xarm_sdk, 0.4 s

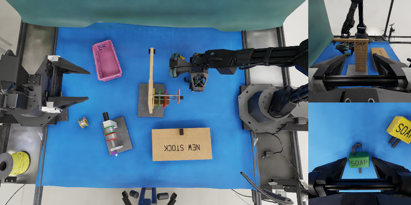R 121 -186 14, 1 1 -100, 100 -5 1, 60. L 4 179 291, 2 -100 -6, -100 -2 1, 65. Camera -132 -15 771, 19 0 -98, 2 -100 1
right.set_servo_cartesian([120.8, -186.3, 14.2, 179.4, -0.6, 87.2])
right.set_gripper_position(779)
left.set_servo_cartesian([3.8, 178.5, 291.3, 172.8, -86.4, -81.4])
left.set_gripper_position(850)

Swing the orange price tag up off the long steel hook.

right.set_servo_cartesian([117.6, -186.9, 38.1, 179.4, -1.3, 87.4])
right.set_gripper_position(786)
left.set_servo_cartesian([3.8, 178.4, 291.1, 174.0, -86.4, -82.7])
